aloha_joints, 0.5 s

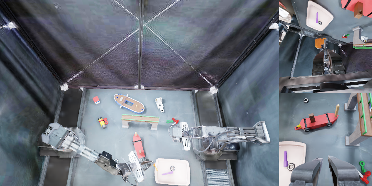R joints -1 -42 47 0 50 0, 0 -203 203, 0 57 -82, 100 0 0, 9. L joints -25 12 3 48 42 96, -136 -72 221, 20 -76 -62, 89 41 -22, 7. Camera -222 6 1251, 44 0 -90, 2 -100 1
[-0.442, 0.206, 0.059, 0.830, 0.731, 1.682, 0.11, -0.023, -0.740, 0.814, 0.002, 0.864, 0.007, 0.14]

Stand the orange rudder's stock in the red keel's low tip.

[-0.480, 0.254, 0.242, 1.059, 0.592, 1.555, 0.00, -0.023, -0.740, 0.814, 0.002, 0.864, 0.007, 0.14]
